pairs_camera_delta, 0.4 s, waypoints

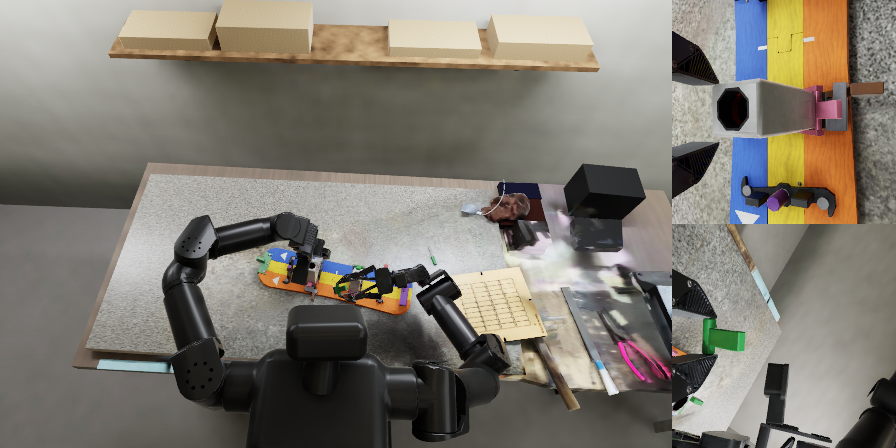R 15 203 1269, -98 20 7, -20 -98 9, 32. L -67 104 1422, 9 24 97, -97 -20 14, 52. Camera 1344, 0 -53 -85

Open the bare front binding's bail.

R: position x=+0 y=+0 z=+0 rotation rx=-0.1 ry=+0.0 rz=+0.0 grip=-32 | L: position x=+1 y=+6 z=+9 rotation rx=-0.6 ry=-1.4 rz=-0.8 grip=+1
